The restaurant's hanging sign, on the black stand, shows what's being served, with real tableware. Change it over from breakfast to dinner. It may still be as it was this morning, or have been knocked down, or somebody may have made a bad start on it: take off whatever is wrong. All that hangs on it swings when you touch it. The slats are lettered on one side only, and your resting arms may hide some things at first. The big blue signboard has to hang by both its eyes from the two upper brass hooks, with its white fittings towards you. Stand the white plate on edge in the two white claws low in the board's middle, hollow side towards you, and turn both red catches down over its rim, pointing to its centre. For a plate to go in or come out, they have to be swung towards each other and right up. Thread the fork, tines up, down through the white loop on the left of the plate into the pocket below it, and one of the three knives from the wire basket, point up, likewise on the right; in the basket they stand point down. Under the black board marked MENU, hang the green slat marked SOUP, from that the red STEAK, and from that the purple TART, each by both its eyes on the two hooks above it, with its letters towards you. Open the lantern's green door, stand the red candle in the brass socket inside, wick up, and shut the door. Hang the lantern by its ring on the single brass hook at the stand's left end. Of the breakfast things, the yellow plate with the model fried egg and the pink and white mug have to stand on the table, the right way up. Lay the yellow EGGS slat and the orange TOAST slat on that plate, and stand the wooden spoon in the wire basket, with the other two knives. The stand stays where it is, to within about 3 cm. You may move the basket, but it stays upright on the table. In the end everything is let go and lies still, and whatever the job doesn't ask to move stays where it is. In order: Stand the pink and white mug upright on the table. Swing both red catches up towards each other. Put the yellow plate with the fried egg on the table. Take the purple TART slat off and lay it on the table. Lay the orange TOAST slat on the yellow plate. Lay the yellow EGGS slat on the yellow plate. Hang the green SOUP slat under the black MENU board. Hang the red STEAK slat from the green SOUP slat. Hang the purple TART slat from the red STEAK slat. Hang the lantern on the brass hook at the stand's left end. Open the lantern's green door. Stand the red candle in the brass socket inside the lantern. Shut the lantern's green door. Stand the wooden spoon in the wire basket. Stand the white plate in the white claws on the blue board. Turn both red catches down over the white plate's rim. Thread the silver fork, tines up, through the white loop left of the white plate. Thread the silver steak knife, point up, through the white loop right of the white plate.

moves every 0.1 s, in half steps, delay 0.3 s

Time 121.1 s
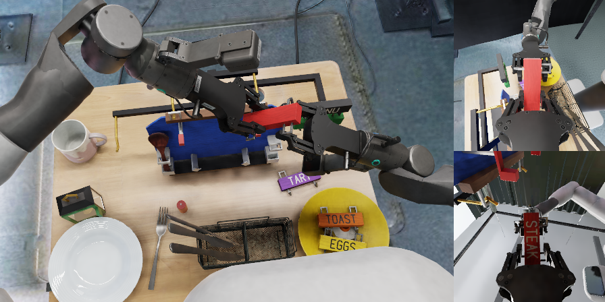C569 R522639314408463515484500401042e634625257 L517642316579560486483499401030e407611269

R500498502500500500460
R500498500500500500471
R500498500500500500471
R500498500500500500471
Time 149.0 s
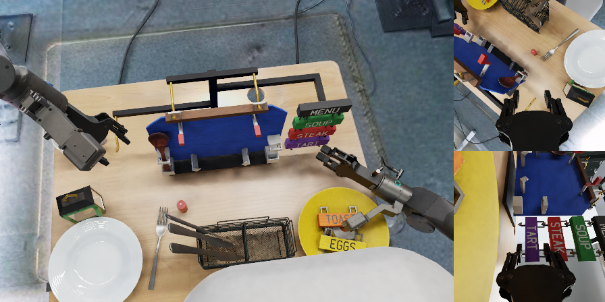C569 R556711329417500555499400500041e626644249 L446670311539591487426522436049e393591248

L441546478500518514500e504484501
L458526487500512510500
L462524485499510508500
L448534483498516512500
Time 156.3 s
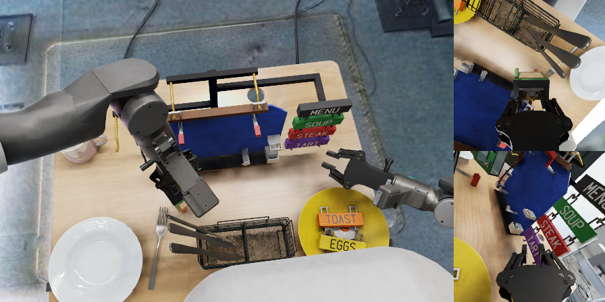C569 R556702321413516547527435571023e636629247 L480680299514598486419503441032e411580269

R501496496489500506500 L543494509502492500490
R499492494488498508500 L545494508500492500490
R500492490482500511500 L564494507498486500490
R502490490482500513500 L578494507498484498490
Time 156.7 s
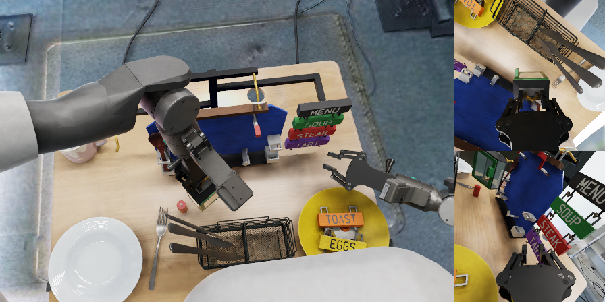C569 R556701320412515545531446578023e636628247 L492679300516598486424503435032e418579275

R499494492488498508500e501504494 L548496506498490498490
R501494494490500508500 L547498508498490500490
R501492494483502513500 L561498511498484500490
R500492488482498513500 L578496509498482498490
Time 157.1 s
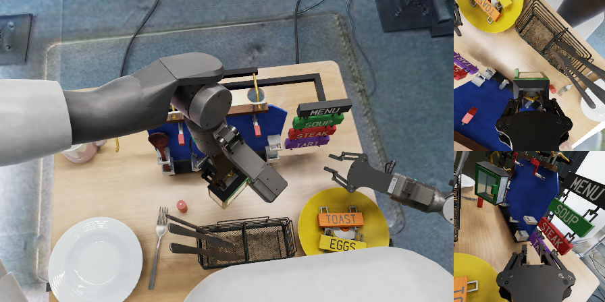C569 R556699318411513543534457584023e636627247 L503678301517598487431502428032e426579279

R499496492488498508500 L548498506498488498490
R503494494488500508500 L547500510498488498490
R502490490483500513500 L560504518496480499490
R502490488483498515500 L572504518496480497490
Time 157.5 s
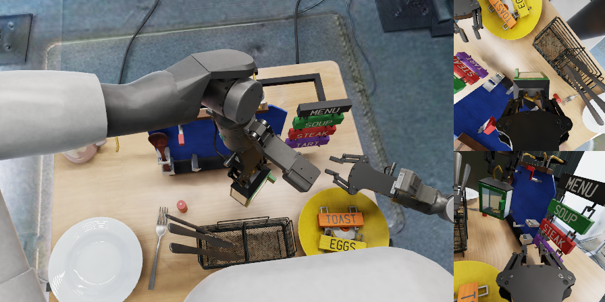C569 R556698316409510541537470588023e636627247 L516678303519597487439502421032e435582284

R502492488483498515500 L563506521498480498490
R502492490483500513500 L551504521498482498490
R502494490486500512500e498508487 L542504517498486498490e526534513
R501496494493498507500e498510486 L527502511500492500490e513530508
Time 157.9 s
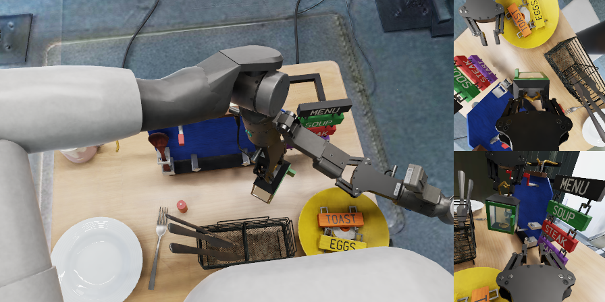C569 R557696314408506540538484591023e636627247 L526679306521597488449500414032e442585287

R496496499495500507500 L523502506498492500490
R493496503493502507500 L525500510498492498490
R492498501493500507500 L523500510500492498490
R492496499495500505500 L515500507500494500490
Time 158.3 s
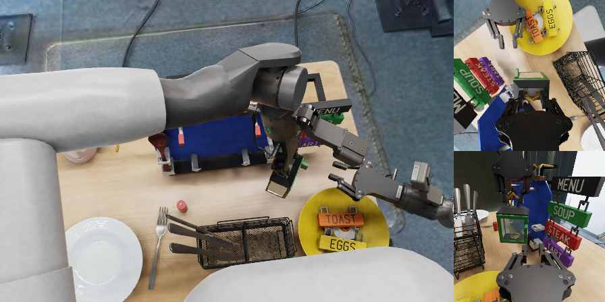C569 R557695312408502538538494592023e636629246 L533680309522597489457500410032e447590289

R491500503 L508498501
R489500504 L504498503
R485498504 Le494514501
R485496506 Le494516501
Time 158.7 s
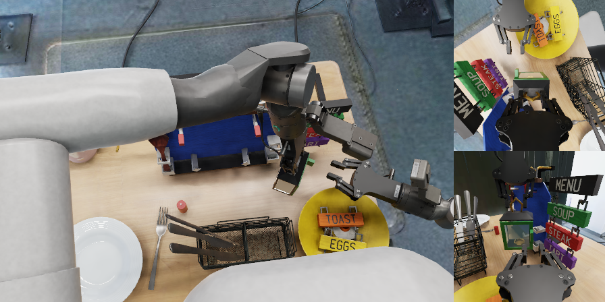C569 R556694312408501539539499592023e635630246 L536681311523597490461500408032e450592290

R485498506e495514491 L502498498
R489498504e496512489
R496496501
hold
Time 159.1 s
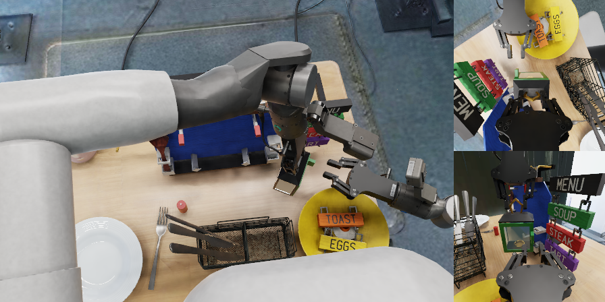C569 R554694313408501539539499592023e635630246 L536681311523597490461500408032e449593290

hold
hold
hold
hold
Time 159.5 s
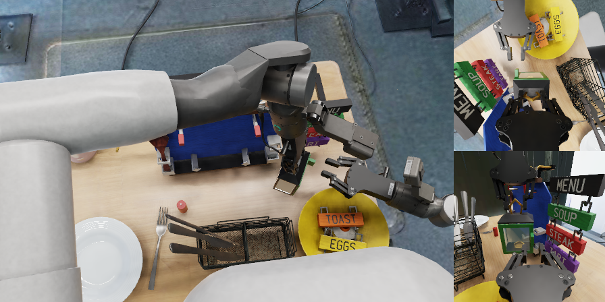C569 R553694313408500539539499592023e635632245 L536680311523597490461500408032e449594290

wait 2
R487502504
R476502510500498502500
R480498509
R486498510
R486502512
R484500511
R488498508
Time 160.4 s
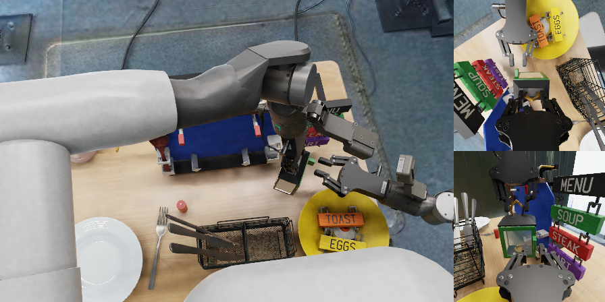C569 R549694314407500538538500593023e634634245 L536680311523597490461500408032e449594290

R491498507
R489498506e495514493
R488498508e493516493
R489500506502500500500
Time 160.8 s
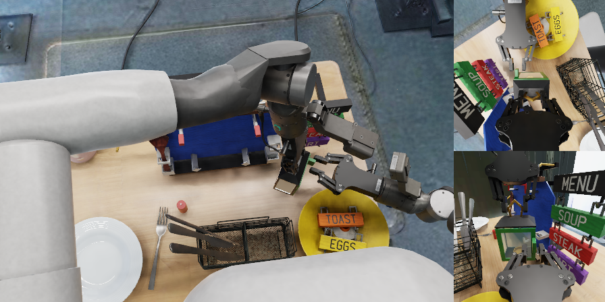C569 R547695315407500538538500593023e633635246 L536680311523597490461500408032e449594290

R491500505
R497500504500500500494
R501500504500500500494
R501500504502500500489
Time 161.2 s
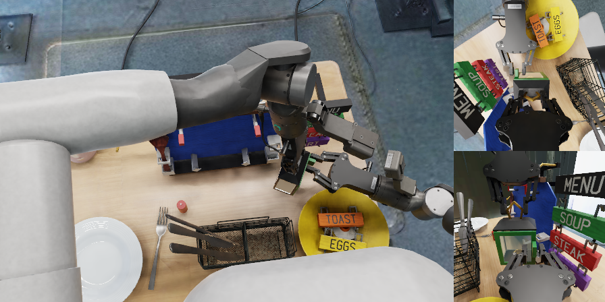C569 R544695316407500537537499593023e632637245 L536680311523597490461500408032e449594290

R501500504502500500490
R500498502500500500492
R500498502500500500495
R500500500500500500495
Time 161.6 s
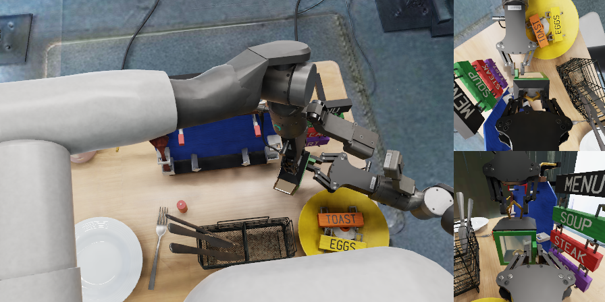C569 R544695316407500537537499593012e632637245 L536680311523597490461500408032e449594290

R500500500500500500495
R500500500500500500495
R500500500502500500504
hold
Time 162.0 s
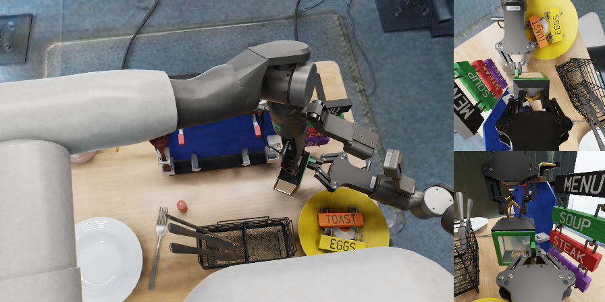C569 R544695317407500537537499593007e632637245 L536680311523597490461500408032e449594290

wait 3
R505500497500510500500 L496500499500490500490
R511500494500520500500 L492500499500480500490
R515500484498526500500 L489500492498472498490
R517500483498532500500 L489500492498468498490
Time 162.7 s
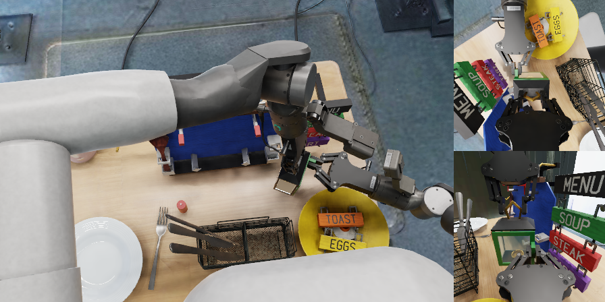C569 R545695317408499539539499592007e632637244 L536680311523597491463500407032e449594290

R516500478498534502500 L488500490498466500490
R516500476498536502500 L488500488498464500490
R516500476498536502500e500502451 L488500488498464498490
R514500476500536502500e495510446 L488500488498464498490
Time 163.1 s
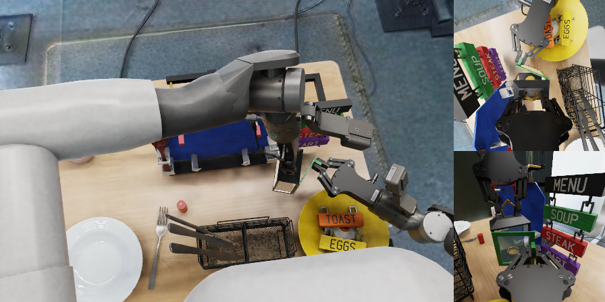C569 R548695316419499558558498581007e634634239 L534680311525597496484501401032e443598289

R512502476500538502500 L488502486498462498490e483488495
R510502475498538502500 L488500488500464500490
R508500475498538502500 L488498488502464500490
R509500473498536502500 L490498486500464500490e490484498
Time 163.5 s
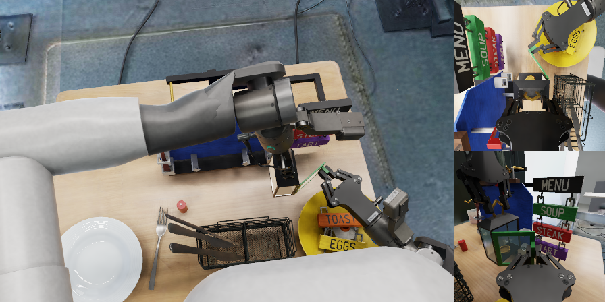C569 R552695311440498580580498560007e634635229 L531681309526596504515500401032e438606288

R503502482498520502500 L495500491500478500490e498458500
R500500486500518502500 L495496495502484500490
R502500486500524500500 L495498495502478498490
R501502482498522502500 L493500491500480500490e504458499
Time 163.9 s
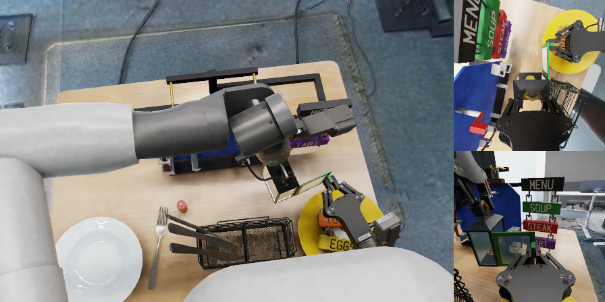C569 R554695307459499591591499541007e631639220 L529681307525597509536499407032e436604287

R500502486498518502500 L497498493500482500490e508458499
R500500488500518502500e470518460 L497496495502484500490
R500502488500516500500e470516460 L497498495502486500490
R502502488498514500500 L499500494500486500490
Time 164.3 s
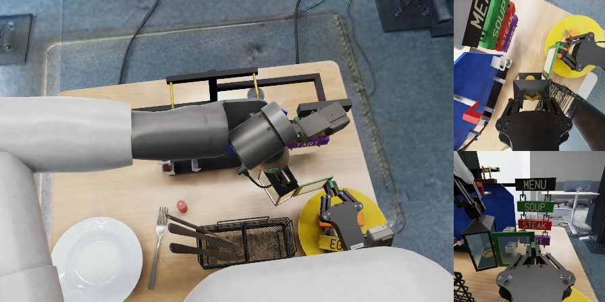C569 R555695305475498597597499525007e626643213 L528681305523596513551499414032e436597287

R502502490498514500500 L501500496500486500490
R501502494500508500500 L500498498502494500490
hold
hold
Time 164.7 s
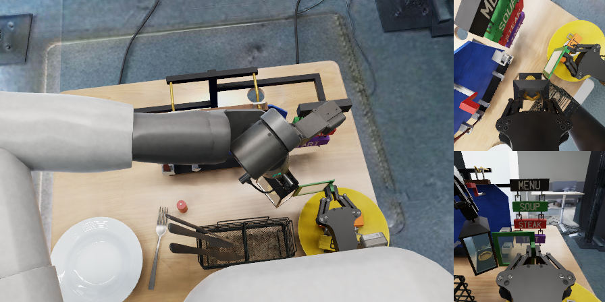C569 R555695303485498599599500515007e621646208 L528681304522596515559499420032e437594287

hold
R500502500498500500514
R500502500498500500514
R500500500500500500510
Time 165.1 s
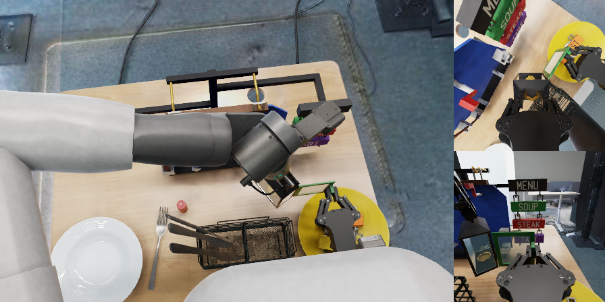C569 R555694302487498599599500513007e620647206 L527680304521596516560500420032e437594287

hold
hold
hold
hold
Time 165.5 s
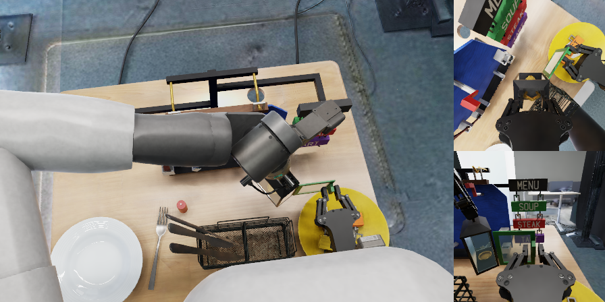C569 R555694302487498599599500513020e620647206 L527680304521596517561501420032e437593287

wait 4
R502502486
R504502474
R503502472
R502502478
R503500482
R502500486
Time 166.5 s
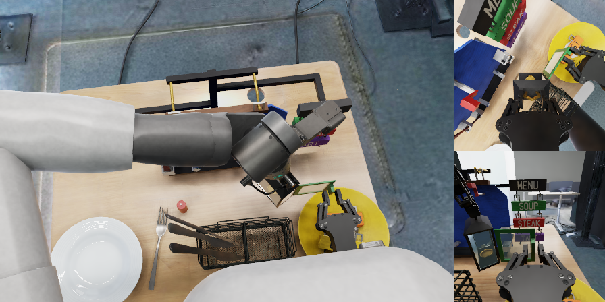C569 R556695299487498599599500513020e620646205 L528680304521596517561500420032e437593287

R502500486
R500500486
R500502486
R502500488
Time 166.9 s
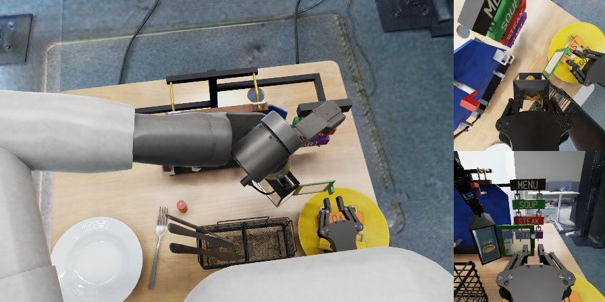C569 R556695296487498599599500513020e620645204 L528680304521596517561500420032e437593287

R501500494
Re496498489
Re496498489
hold
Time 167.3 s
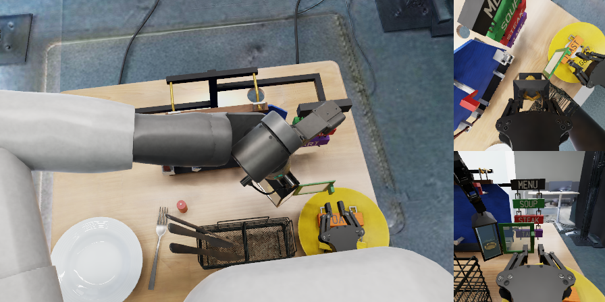C569 R557695294487499599599500513020e620644202 L528680304521596517561500420032e437593287

hold
hold
hold
L472494507503502496490
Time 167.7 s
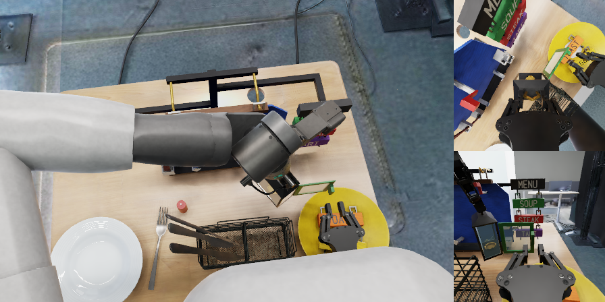C569 R557695294487499599599500513020e620644202 L528680304521596517561500420032e436594287

L444488517507506495490
R491502507498494498514 L430480516507510493490
R483504515499488496514 L433476503504514490490
R482502521501486496509 L435474501504514490490
R478504525499482494500 L436474495504518490490
R475508526499480492500 L437470489502520490490
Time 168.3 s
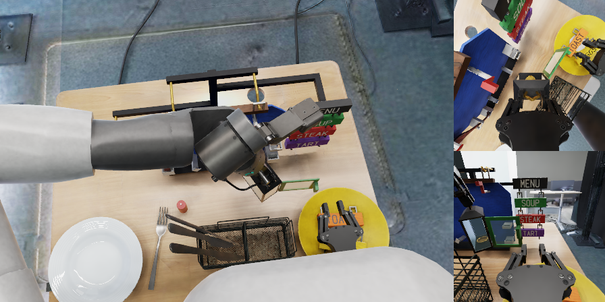C569 R555695295483499598598498517032e621644203 L515677306527594518553501415032e422594280

R475504528501480492500 L435468489501520492490e431484431
R485504518499488494500 L460478495501512494490e463472457
R482506519499486494500 L456478495503510496490
R471508525499478492500 L443474488503518496490
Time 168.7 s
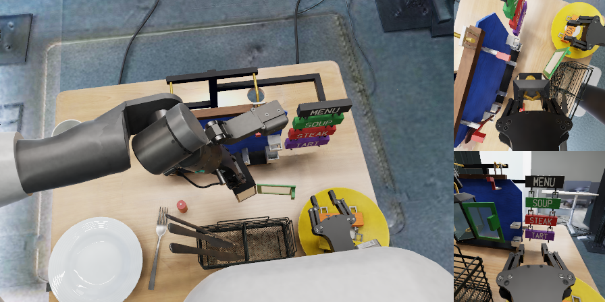C569 R549696300469500595595494531033e624644209 L503672304536592514539499408032e406595268

R472506532500476490500 L433470488503520494490
R487504518499486494500 L462480496503510496490
R478506523499482494500 L459482491500510498490
R460512532498472489500e506502534 L447480481502522498490e474482441
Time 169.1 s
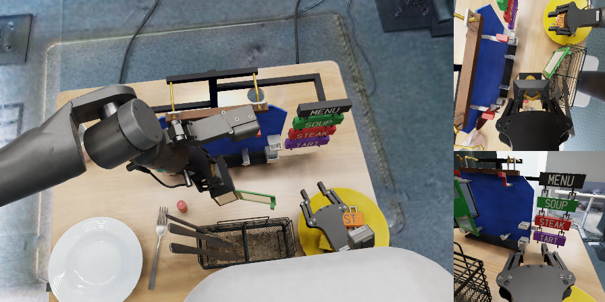C569 R544698304457503590589489544033e626644215 L492667301541591510526499404032e398591257

R477504528499480492500 L457484491502512498490e481484454
R475506526499480492500 L471488493502506500490
R457514527498470489500 L471490489502512500490
R449514526498466489500 L481494495500506500490
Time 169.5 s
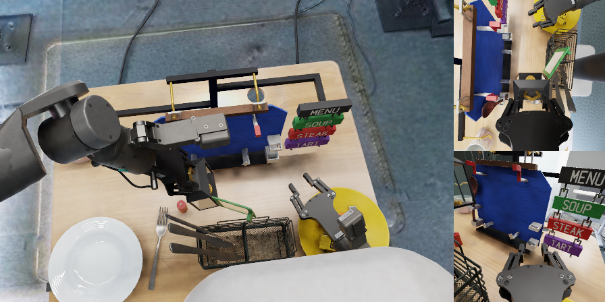C569 R539699308445507583582486555033e627644220 L485664298543590507517499402032e393589248

R444518517496464489500 L491498503
R440520508493464491500 L497498506
R437518501495466493500 L499498506
R434518495493466493500 L499498504
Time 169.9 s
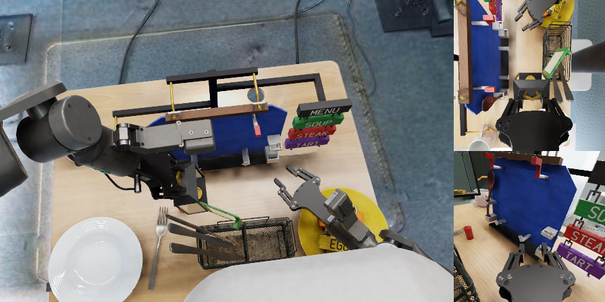C569 R528703312426514566563482575033e627646229 L481662296543590504512499401032e391588244

R434520493491464492500
R435518491493464493500e467532537
R435520489491466492500e461534536
R435520489491468492500
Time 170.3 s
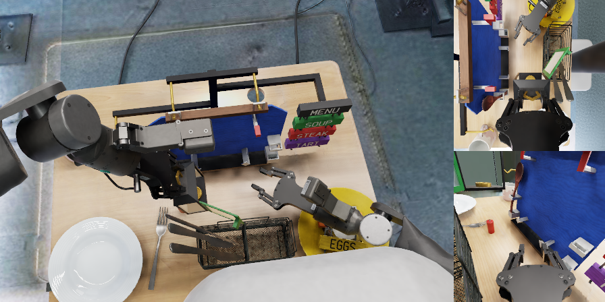C569 R514707310412521542540484590033e623651237 L480662296542590504512499401032e391588244

R437520489491468494500
R461512493494480497500
R463514492495484495500
R457522480491480494500
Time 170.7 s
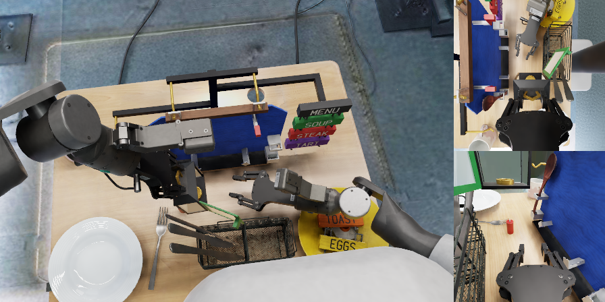C569 R500711306406528517515490598033e615656245 L480662296543590504512499401032e391588244

R456518482492480497500
R468518488492484497500
R473514491494488497500
R477510494496490497500
